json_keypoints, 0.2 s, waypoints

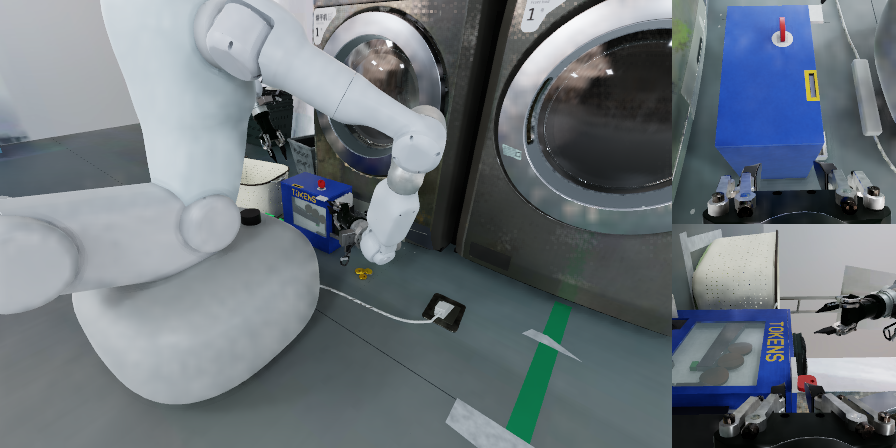R 365 -71 238, 37 93 0, 0 0 100, 18. L 447 256 311, 0 -50 -86, -100 0 0, 50. Camera -395 -740 728, 67 56 -49, 64 -77 0
{"right": {"points": [321.3, -182.4, 238.9, 365.4, -70.9, 219.4, 365.5, -70.7, 257.4]}, "left": {"points": [446.6, 316.8, 414.8, 411.5, 256.1, 311.3, 481.5, 256.4, 311.1]}}

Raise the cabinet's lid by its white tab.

{"right": {"points": [324.2, -175.9, 239.5, 368.6, -64.4, 219.9, 368.7, -64.4, 258.8]}, "left": {"points": [446.6, 317.1, 414.8, 411.3, 256.3, 311.4, 481.7, 256.5, 311.2]}}
